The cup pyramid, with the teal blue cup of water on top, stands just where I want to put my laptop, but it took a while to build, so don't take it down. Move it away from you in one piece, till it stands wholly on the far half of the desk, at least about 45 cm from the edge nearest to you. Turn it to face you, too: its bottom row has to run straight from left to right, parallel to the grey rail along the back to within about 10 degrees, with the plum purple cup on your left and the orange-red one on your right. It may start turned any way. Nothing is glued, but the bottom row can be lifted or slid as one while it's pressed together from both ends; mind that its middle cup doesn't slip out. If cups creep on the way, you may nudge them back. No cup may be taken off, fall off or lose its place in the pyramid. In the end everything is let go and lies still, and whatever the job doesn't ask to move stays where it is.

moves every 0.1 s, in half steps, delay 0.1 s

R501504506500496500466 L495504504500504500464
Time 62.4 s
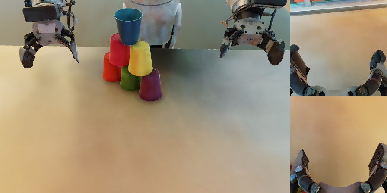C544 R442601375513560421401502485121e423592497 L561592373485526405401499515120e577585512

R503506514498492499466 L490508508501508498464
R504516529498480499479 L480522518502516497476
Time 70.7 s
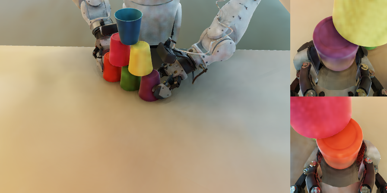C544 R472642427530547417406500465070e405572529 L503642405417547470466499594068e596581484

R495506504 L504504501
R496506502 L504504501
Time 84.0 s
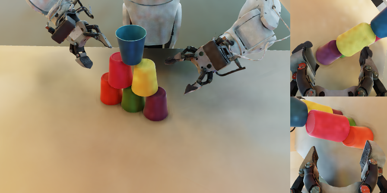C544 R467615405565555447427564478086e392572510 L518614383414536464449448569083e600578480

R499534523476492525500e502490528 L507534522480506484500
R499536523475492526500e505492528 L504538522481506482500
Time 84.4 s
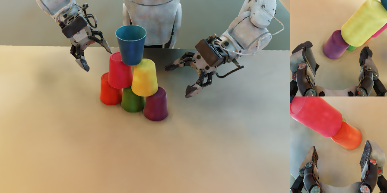C544 R466622408556555438418543463086e392570515 L519621387418541461447467578083e600578483

R503542517476494525500 L498540518481506485500e491508520
R504538515478494521500 L495534514484504489500
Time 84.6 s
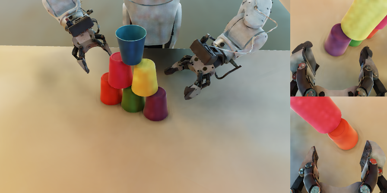C544 R466626409553553434415531457086e393570517 L519625388419543460447476581083e600579485

R502528511488496514500 L498524511488502492500
R502524508490496510500 L499522509493502493500
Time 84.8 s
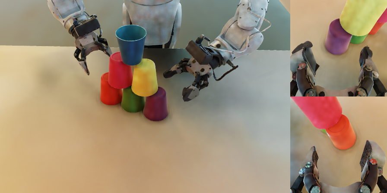C544 R466629410550552431414521454086e394570517 L519628390421544458447483583083e599579486

R501520503487496513500 L499520504491502492500
R501522506489498512500 L499518502491502492500
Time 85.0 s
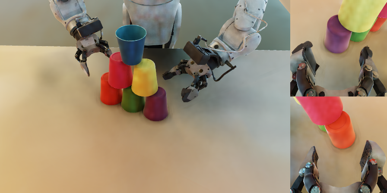C544 R466631411549551429414516452086e394570518 L518630390422545458447488584083e599579487

R502514504492498509500 L498516503493502495500
R501514503493498507500 L499514502493500495500
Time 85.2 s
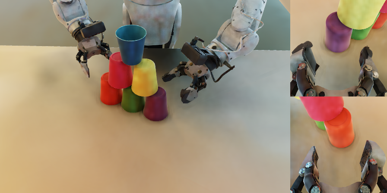C544 R466633411547550428414510451086e394570518 L518632391422546457448492585083e599579487

R500514500490498508500 L502516501495500494500
R499514502492498509500 L501514503493502495500
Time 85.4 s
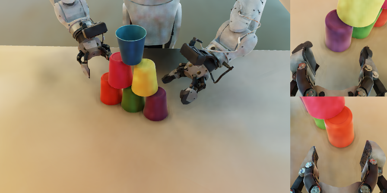C544 R466634411547549426414506450086e395571518 L518633391423546456448495585083e599579487

R501512503495498507500 L500510500495502497500
R500508500495498504500 L500508500
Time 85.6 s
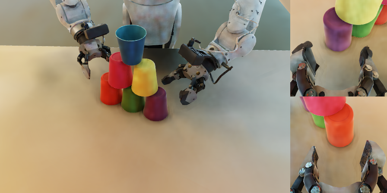C544 R466635412546548425414502449086e395571518 L518635391423546455449498586083e599580487

R500504500 L501504498
hold
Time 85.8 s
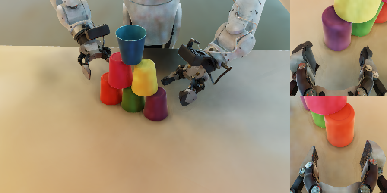C544 R466636412546548425414501448086e395571518 L518635391424547456449498586083e599580487

hold
hold
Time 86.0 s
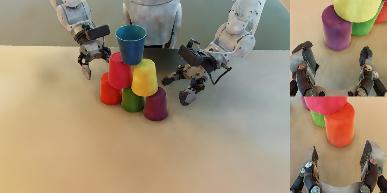C544 R466636412546547425414501448086e396572518 L518635391424547456449498586083e598580487

hold
R508518481 L485518487
R517532465 L472532481
R515528467 L472528484
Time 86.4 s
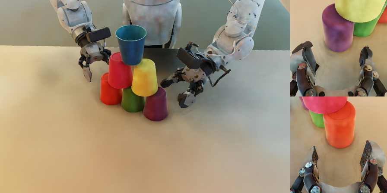C544 R467638410546548425414500448086e397574516 L516638390424547455449499586083e597581486

R515516471 L475518483
R515510471 L475510483
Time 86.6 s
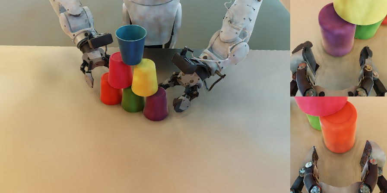C544 R469641406546547425414500448086e400577514 L513640388424547455449498586083e594582483

R515506474 L477504487
R509502484 L487504491
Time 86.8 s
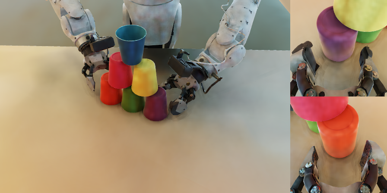C544 R470642404546547425414500449086e401579512 L511641387424547455449498586083e592583482

R508502488 L488502492
R508502488 L488502492
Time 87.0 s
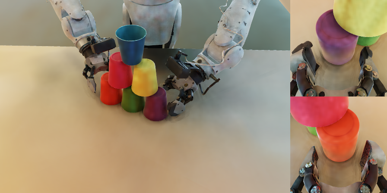C544 R471642402546547425414500449086e402580511 L509642386424547455449498586083e590583481

R509500487 L488502492
R507500490 L492502494
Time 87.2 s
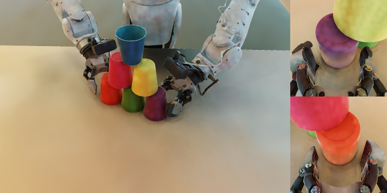C544 R472642401545547425414500449086e403581510 L508642385424546455449498586083e589583480

R506500492 L493500495
R505502493 L495502497
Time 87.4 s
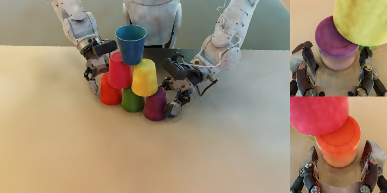C544 R472642400545547425414500449086e404581509 L507641384424546455449498586083e589584479

R503500495
hold
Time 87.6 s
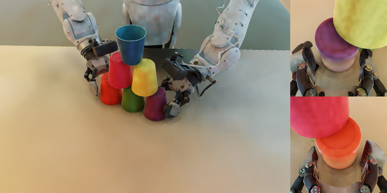C544 R473642399546547425414500449086e404582509 L507642384424546455449498586083e588584479

R500500500500500500469 L501500498498500499471
R500500500500500500469 L501500498498500499471
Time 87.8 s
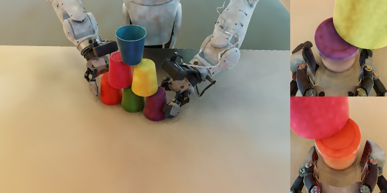C544 R473642399545547425414500449080e404582509 L507642384424547455449499586078e588584479

R500500500500500500481 L500500500500500500482
R500502500500500500486 L500500500500500500486
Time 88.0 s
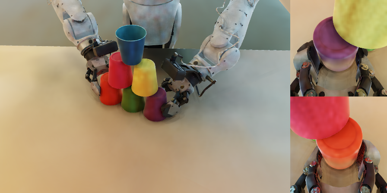C544 R473642399545547425414500449070e404582509 L507642384424547455449499586069e588584479

R500500500500500500486 L500500500500500500486
R500500500502500501487 L500500500500500500486
R499504502 L502502501
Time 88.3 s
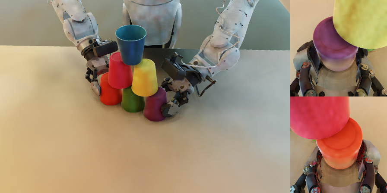C544 R473642399546547425414500449070e404582509 L507642384424547455449499586069e588584479

R496506502 L503506502
R498506503 L503506502
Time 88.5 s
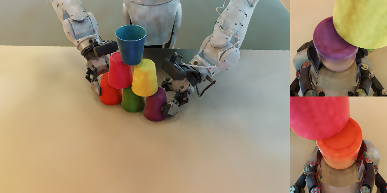C544 R473642399546548425414500448070e404582509 L507642384424546455449499586069e588584479

R498506503 L503504502
R498506503 L503506502
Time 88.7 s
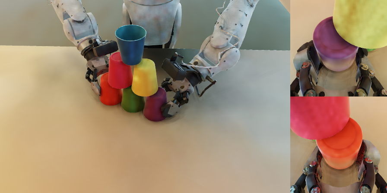C544 R473642399546547425414500448070e404582509 L507642384423546455449499586069e588584479

R498506503 L503506502
R498506503 L503504502
R498506503 L503504502
R498506503 L503504502
R498506503 L502504501
R498506503 L502504501
R498506503 L502504501
R498506503 L502504501
R498506503 L502504501
R498506503 L502504501
R498506503
R498506503
R503502502 L498502503
R509500501 L493500507
R511498502 L490498508
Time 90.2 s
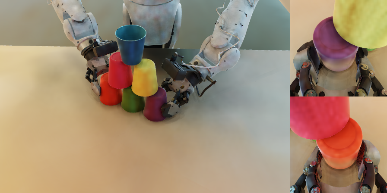C544 R473642399545547424414500449070e404582509 L507642384424546455449499586069e588584479

R511498502 L489498509
R510496500 L488496507
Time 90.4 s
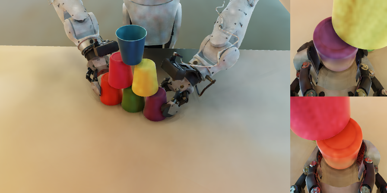C544 R473642399545548424414500449070e405582509 L507642384424547454448499585069e588584479

R509494497 L489494505
R509492494498496499490 L490494500
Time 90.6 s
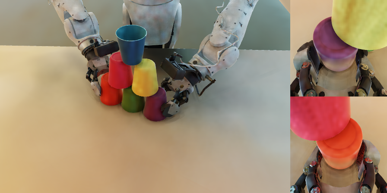C544 R473642399544548424414500449070e405582509 L507642384425547454448500585069e588584479

R510492490 L491494499502500501490
R510492482499494497490 L491494492501498503490
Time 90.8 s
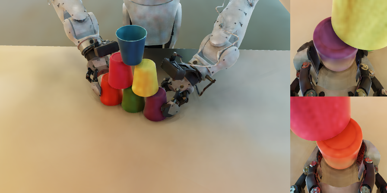C544 R473642398545548425414499448070e405582508 L507642384425547454448499585069e588584479

R509492477499494497490 L492494487499496502490
R508492474 L490494486
